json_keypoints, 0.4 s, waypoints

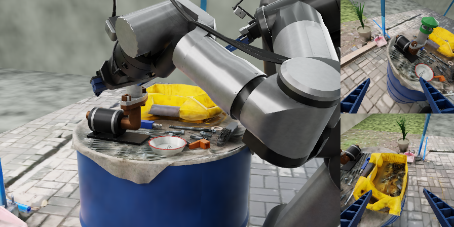R 340 -420 226, 76 30 -57, 35 -94 -3, 101. L 356 261 227, 66 -53 -53, -56 -82 13, 94. Camera -121 973 430, 42 -86 -29, -90 -44 0
{"right": {"points": [248.0, -456.5, 294.8, 318.3, -363.3, 228.3, 360.8, -476.6, 224.5]}, "left": {"points": [276.4, 325.0, 290.5, 324.3, 214.4, 234.4, 387.9, 308.2, 220.1]}}

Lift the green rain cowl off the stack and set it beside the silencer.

{"left": {"points": [347.1, 202.6, 316.1, 373.7, 87.4, 255.7, 453.8, 167.4, 245.4]}}
